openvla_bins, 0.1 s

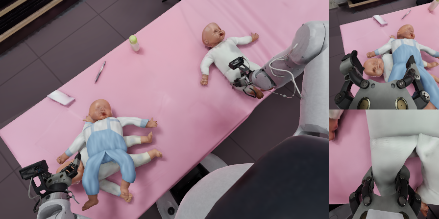R 392 -157 969, -24 -8 97, 83 -53 16, 56. L -388 193 666, -32 -59 74, 92 -39 9, 121. Camera 924, 0 -25 -97

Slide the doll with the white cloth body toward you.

133 122 130 128 127 123 37 128 128 128 128 128 128 255
